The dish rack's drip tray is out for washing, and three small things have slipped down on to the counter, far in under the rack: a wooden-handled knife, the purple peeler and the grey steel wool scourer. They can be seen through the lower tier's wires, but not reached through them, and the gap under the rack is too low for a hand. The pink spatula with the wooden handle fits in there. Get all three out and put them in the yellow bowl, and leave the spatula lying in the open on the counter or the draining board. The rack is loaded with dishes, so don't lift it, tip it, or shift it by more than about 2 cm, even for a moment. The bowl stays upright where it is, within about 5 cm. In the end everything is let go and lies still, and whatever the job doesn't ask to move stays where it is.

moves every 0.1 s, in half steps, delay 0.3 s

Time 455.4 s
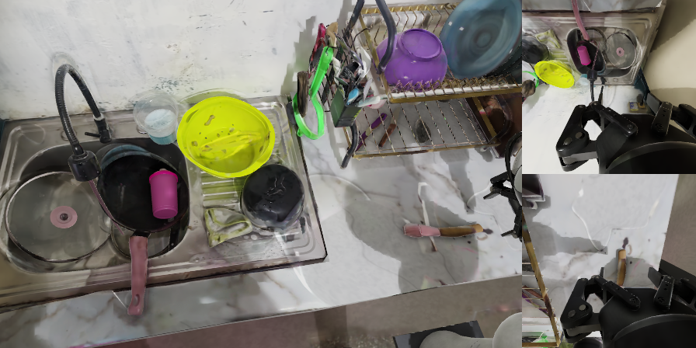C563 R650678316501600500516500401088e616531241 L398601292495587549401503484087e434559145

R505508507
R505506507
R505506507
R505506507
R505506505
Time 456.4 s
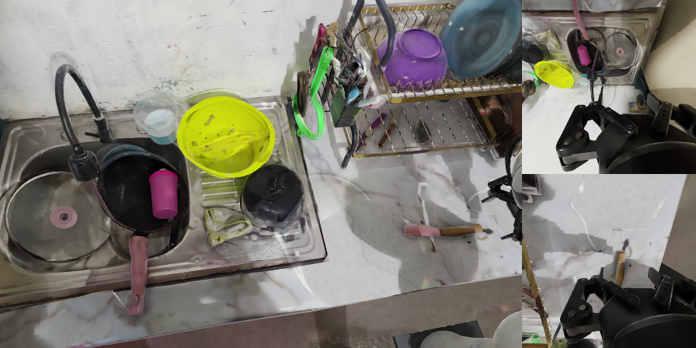C563 R651681315499600500520500402088e618531245 L398601292495587549401503484087e434559145

hold
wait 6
R504526500498500500467
R506546499498500500467
R508554499498500500471
R508560499498500500473
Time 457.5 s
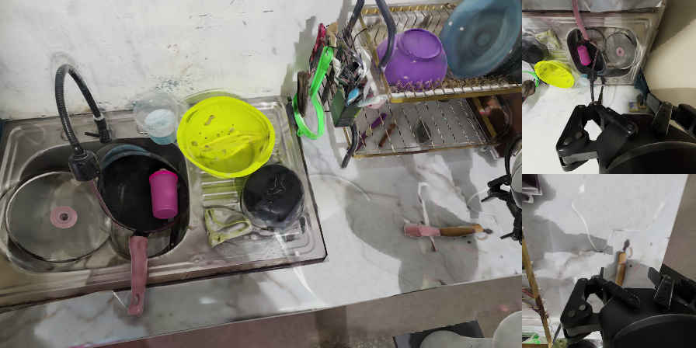C563 R651681316500600500520500402086e618531246 L398601292495587549401503484087e434559145

R508556501498500500482
R506550503500500498491
R505538505
R504532502
R504526502
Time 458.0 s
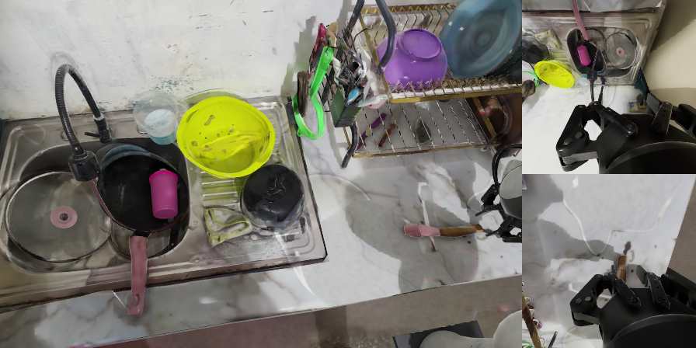C563 R652689315500600500520500402048e622532254 L398601292495587549401503484087e434559145

R503524504
R503522504
R502522502
R502520502
R502514502
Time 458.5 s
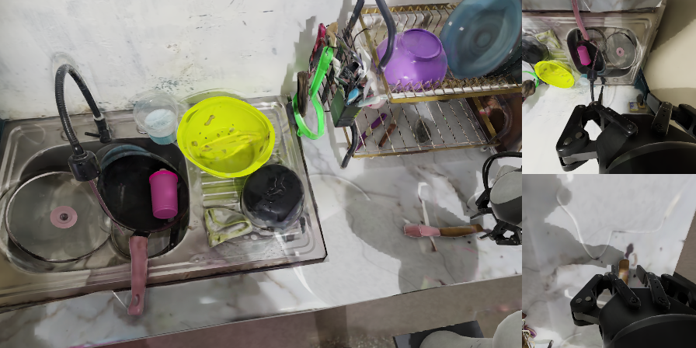C563 R652695315500600500520500402048e625535261 L398601292495587549401503484087e434559145

R502510502
R502506504
R500502502
R500502502
hold
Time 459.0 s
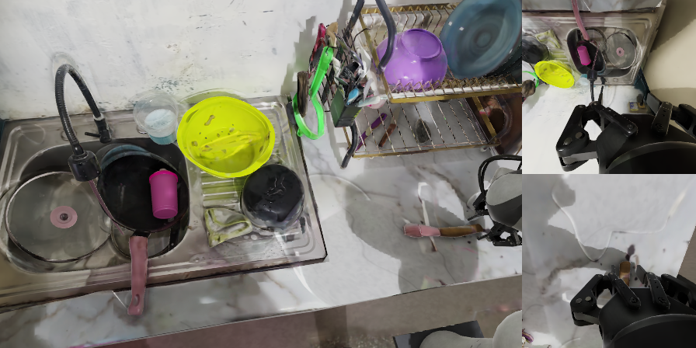C563 R653697315500600500520499402048e627536264 L398601292495587549401503484087e434559145

hold
hold
hold
hold
R500500500498500500460
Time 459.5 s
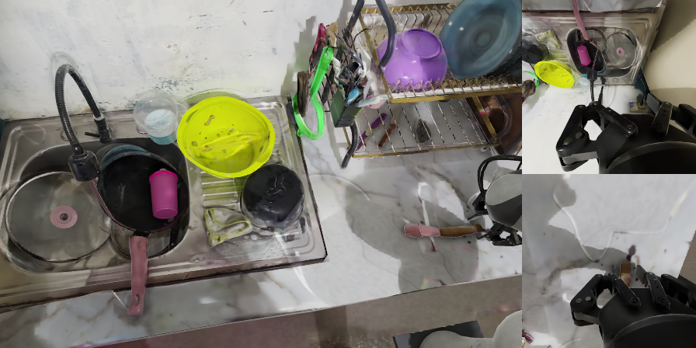C563 R653697316501600500520500402048e627536265 L398601292495587549401503484087e434559145

R500500500498500500460
R500498500498500500460
R500498500498500500464
R500498500498500500473
R500498500498500500479
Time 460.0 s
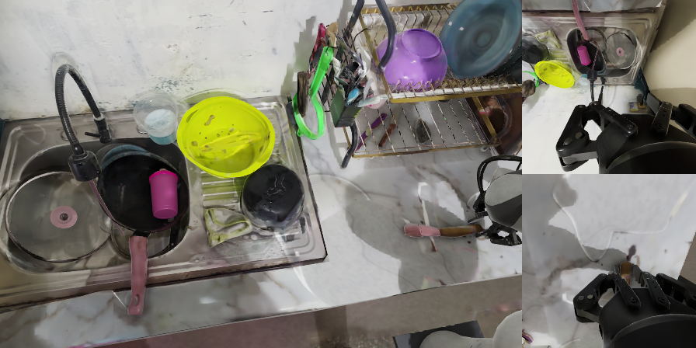C563 R653698316501600500520500402031e627536265 L398601292495587549401503484087e434559145

R500500500498500500479
R498500498498502500479
hold
hold
hold
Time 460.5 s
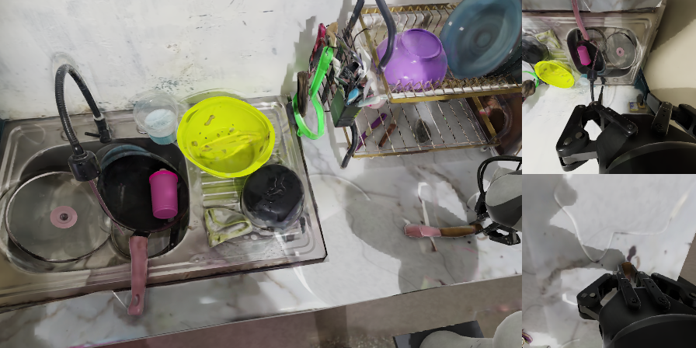C563 R653698316501600500521500402021e627536265 L398601292495587549401503484087e434559145

hold
hold
hold
hold
hold
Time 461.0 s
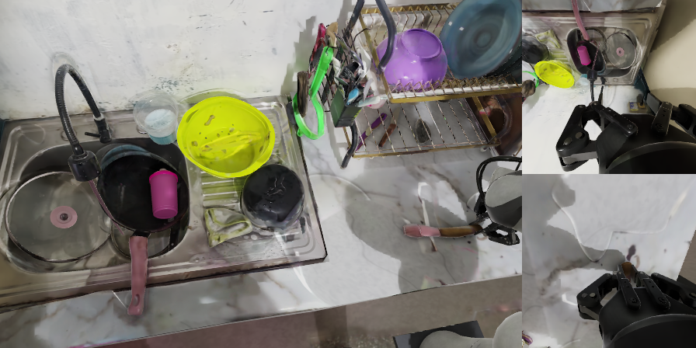C563 R652698315501600499520499402021e627536265 L398601292495587549401503484087e434559145

R507462513504500498490
R511426526510500497490
R506420519508504497490
R496426503506510501490
R482442486502522504490
R471458474499532506490
R461470469499542508490
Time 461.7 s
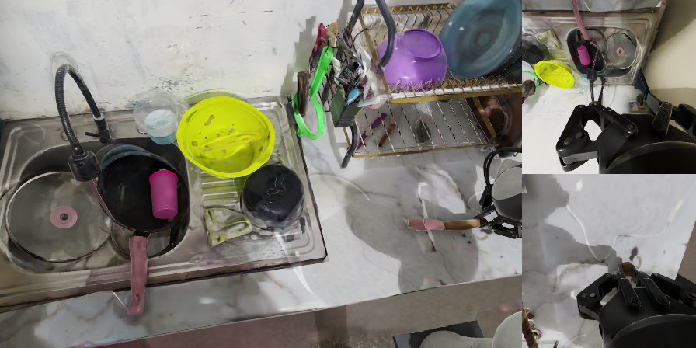C563 R654692319502600501519501402021e625534260 L398601292495587549401503484087e434559145

R455478468499548508490
R455480470499550506490
R455480474497550506490
R457480475496550503490
R458478477496550502490
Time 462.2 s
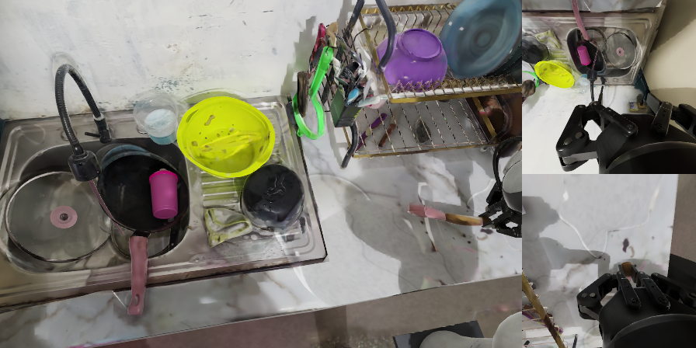C563 R650686316498600499496499400021e621532251 L398601292495587549401503484087e434559145

R462478477496552500490
R465478476494552499490
R467480474494552497490
R469480472493550495490
R471480472493550493490
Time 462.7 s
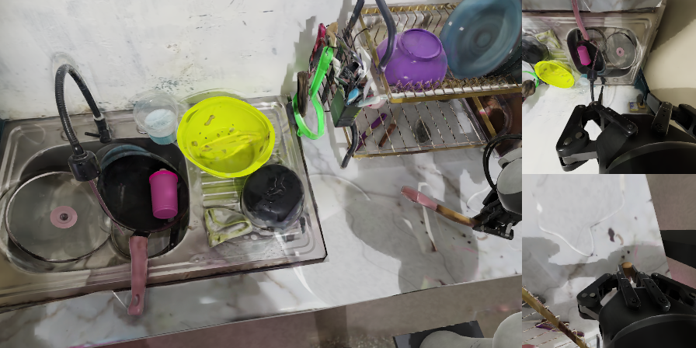C563 R643684313496600495466494406021e617531247 L398601292495587549401503484087e434559145

R471480472493550493490
R473480473493550493490
R473482473493550491490
R473482473493552491490
R473482473493552491490
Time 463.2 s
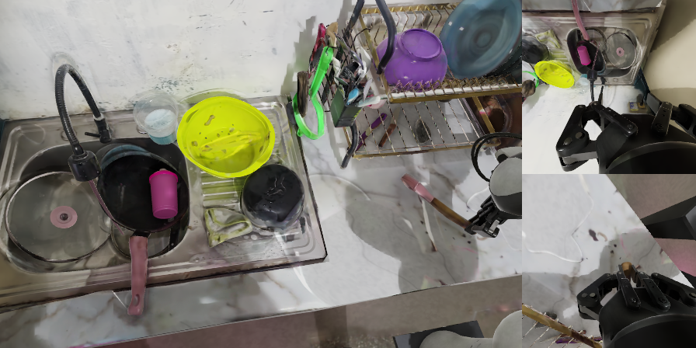C563 R637681310497599489438489422021e613531243 L398601292495587549401503484087e434559145

R473482473495552491490
R473482475495552493490
R473484473495552493490
R473484473495552493490
R473488473495552493490
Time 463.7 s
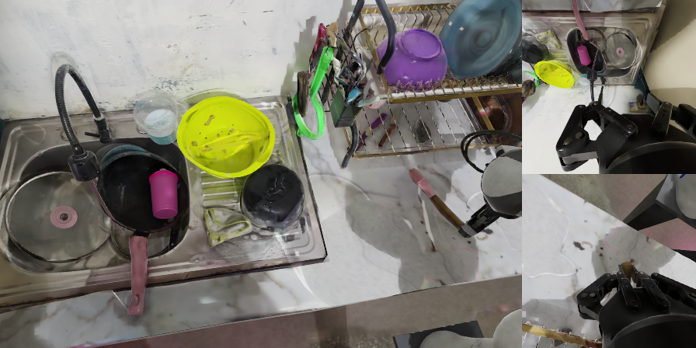C563 R631679307498599484416489446021e609531239 L398601292495587549401503484087e434559145

R471490472495552493490
R471500470493550495490
R472510468493548495490
R477532475494538497490
R482548482496528498490
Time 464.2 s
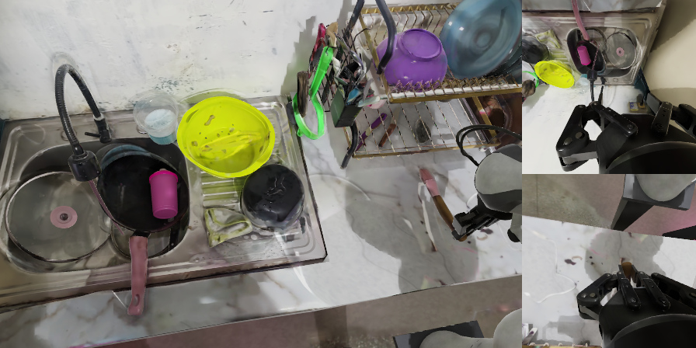C563 R626677304496598479403491476021e605531235 L398601292495587549401503484087e434559145

R488570501504518498490
R492586517510512499490
R496590532516508502490
R501588542518506504490
R505574555520504502490
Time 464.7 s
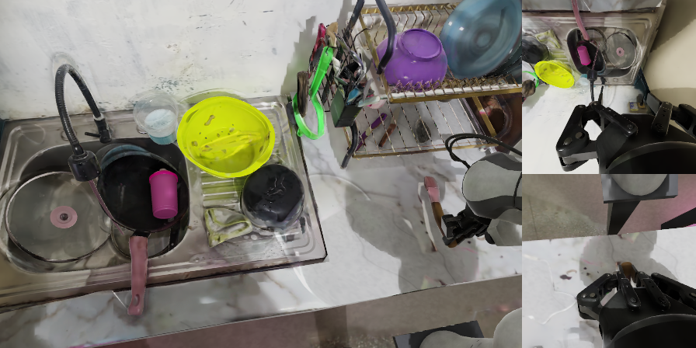C563 R622682302496597478400494494021e606531239 L398601292495587549401503484087e434559145

R508562565520504502490
R509542576520504502490
R510530582522502503490
R513518576524502501490
R512512566528502499490
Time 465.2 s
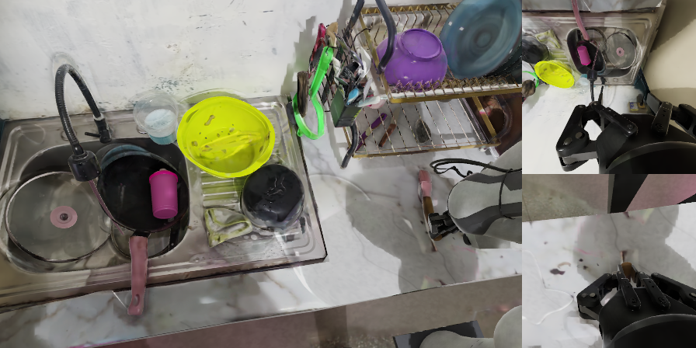C563 R623694311496599489400496496021e615533256 L398601292495587549401503484087e434559145

R511510556528502499490
R508510551526502499490
R504508551520502500490
R501506555514502502490
R503504561510500501490
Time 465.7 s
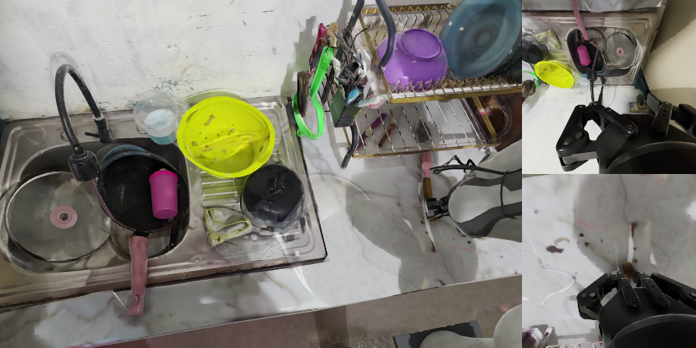C563 R625696323497600505400497496021e622535265 L398601292495587549401503484087e434559145

R504502565510500501490
R506504565508500501490
R506504565508500501490
R506502563506500501490
R507502559506500501490
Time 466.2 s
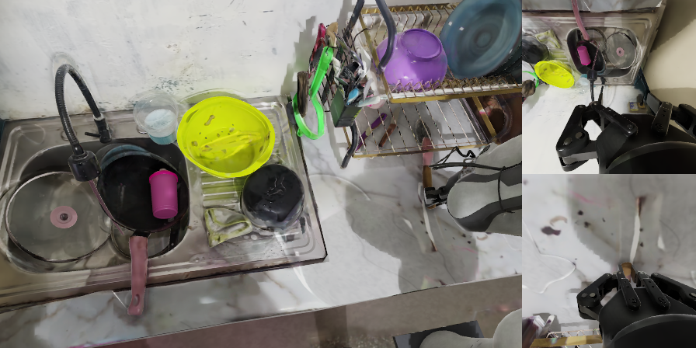C563 R626696333497599511400497497021e624537269 L398601292495587549401503484087e434559145

R506500551
R504500535
R503500529
R503498525502500500490
R503498523
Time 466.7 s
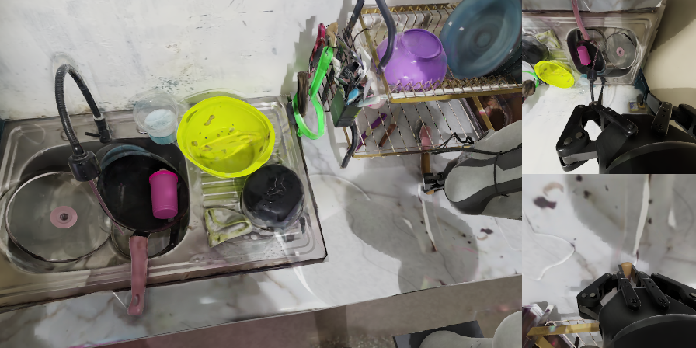C563 R627696342496599514400497497021e625539274 L398601292495587549401503484087e434559145

R503498523
R503498525504500500490
R503498525
R504498521
R502498514
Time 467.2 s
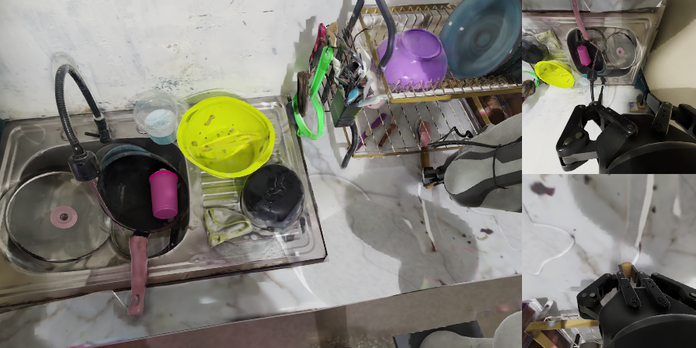C563 R628696346496599515400497497021e626540275 L398601292495587549401503484087e434559145

R501498510
R501498508
R501498506
R501498506
R501498506
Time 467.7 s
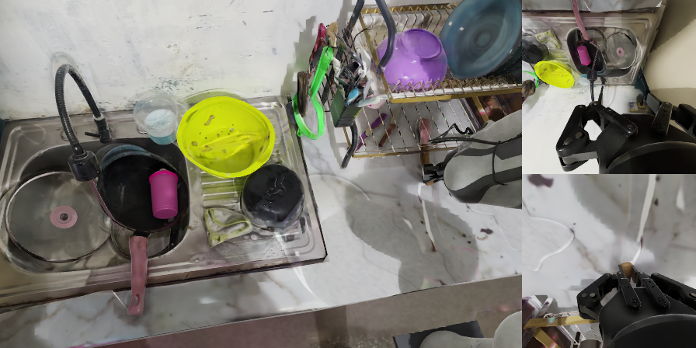C563 R628696348496599516400497497021e626541276 L398601292495587549401503484087e434559145

R502500504
hold
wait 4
R500498500496498500490
R500494502490498499490
R500494500484498498490
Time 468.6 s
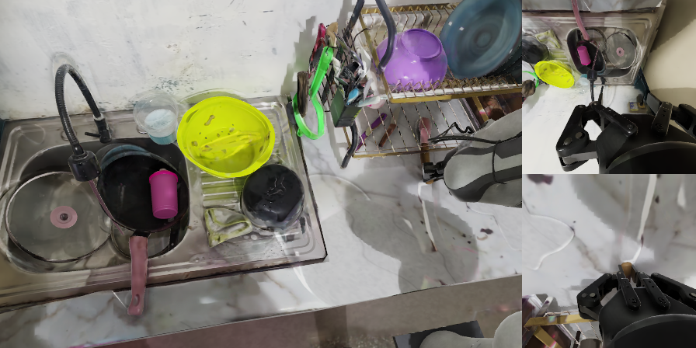C563 R628695349496599516400497497021e626541276 L398601292495587549401503484087e434559145

R498494498480498500490
R500492496478498497490
R501490494478500497490
R505488489484500496490
R508484483489502495490
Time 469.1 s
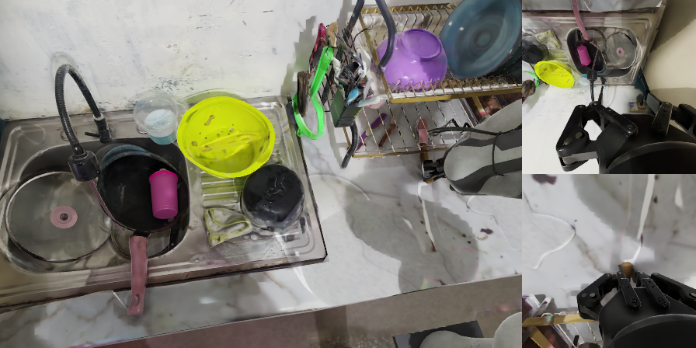C563 R628695350496599510400497496021e626541276 L398601292495587549401503484087e434559145

R516484454491506495490
R523482430491510493490
R526484404491512493490
R526486388491512493490
R522484382489514493490
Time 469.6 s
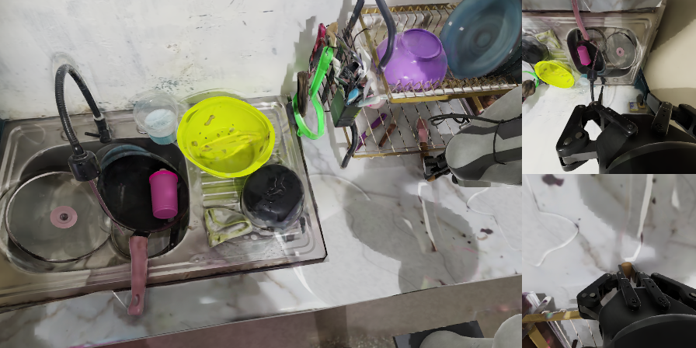C563 R629694350497600504400497496021e625540276 L398601292495587549401503484087e434559145

R520484382489514495490
R520482382487514494490
R520482382486516496490
R521480380484518498490
R521480380482518498490
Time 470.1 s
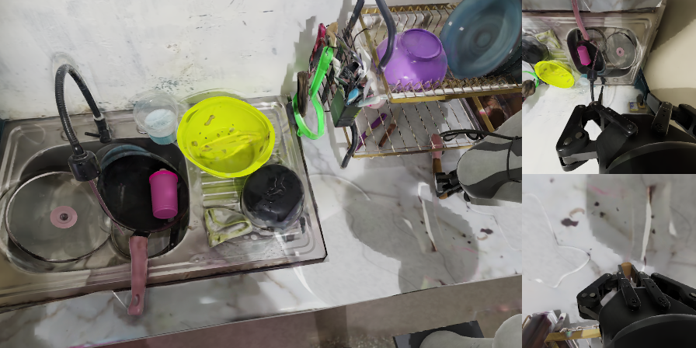C563 R634693336499600500400499503021e623537269 L398601292495587549401503484087e434559145

R517482379482520500490
R513484379482520502490
R507490390484518502490
R504494402483514504490
R502488430490510503490
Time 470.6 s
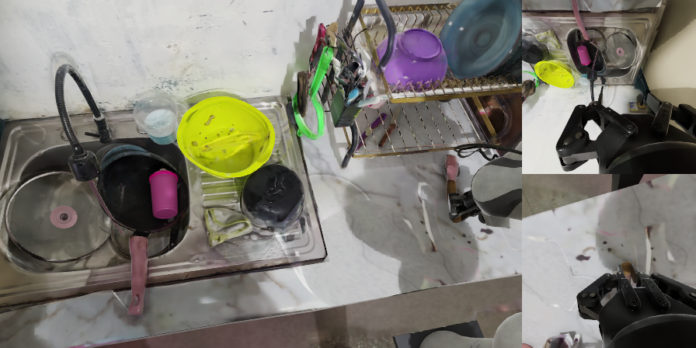C563 R638692319499600492401500511021e621534260 L398601292495587549401503484087e434559145

R504484454496508502490
R507456475500504500490
R508428487504502498490
R506414485502500498490
R501410478
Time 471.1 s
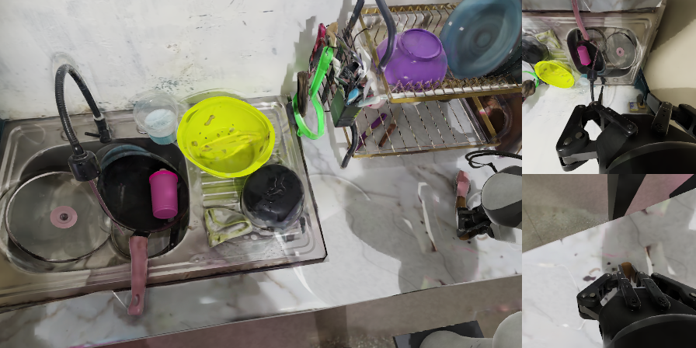C563 R639691309496599487402499518021e619532253 L398601292495587549401503484087e434559145

R470430464494490499490
R439454454488478501490
R433476454488478503490
R421484452488472503490
R419486452486470502490
